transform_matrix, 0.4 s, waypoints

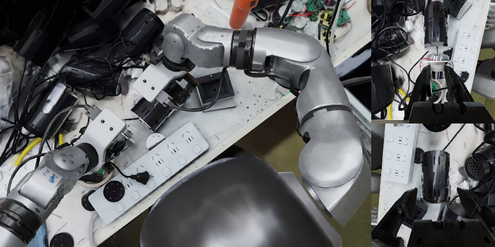R 281 -45 80, -11 36 -93, 96 29 0, 79. L 239 89 97, 16 -50 -85, -95 -30 1, 24. Camera 101 14 761, 14 -9 -99, -53 -85 0
right matrix: -0.273 0.956 -0.105 0.281 0.886 0.292 0.359 -0.045 0.374 0.004 -0.927 0.080; gripper: 0.079
left matrix: 0.261 -0.953 0.155 0.239 -0.809 -0.304 -0.503 0.089 0.527 0.005 -0.850 0.097; gripper: 0.024

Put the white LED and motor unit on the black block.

right matrix: -0.212 0.974 -0.080 0.282 0.879 0.226 0.420 -0.046 0.427 0.018 -0.904 0.110; gripper: 0.080
left matrix: 0.262 -0.952 0.156 0.239 -0.808 -0.305 -0.504 0.089 0.528 0.005 -0.849 0.097; gripper: 0.018
